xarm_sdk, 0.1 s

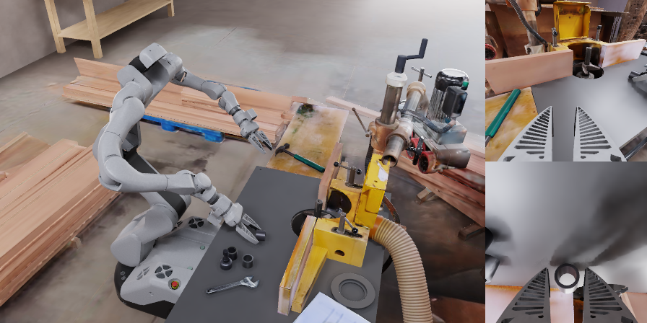R 556 -217 24, 70 14 -70, -20 98 0, 65. L 449 256 141, 78 -38 -50, -43 -90 0, 41. Camera 955 -1459 1288, -29 77 -56, 94 35 0
right.set_servo_cartesian([556.2, -217.5, 24.2, 179.9, 45.3, -168.5])
right.set_gripper_position(458)
left.set_servo_cartesian([449.0, 256.2, 141.0, -179.9, -60.1, -25.9])
left.set_gripper_position(287)

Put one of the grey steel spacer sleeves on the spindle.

right.set_servo_cartesian([556.0, -217.7, 23.6, 179.9, 45.2, -168.5])
right.set_gripper_position(449)
left.set_servo_cartesian([449.1, 256.4, 141.1, -179.9, -60.1, -25.8])
left.set_gripper_position(300)
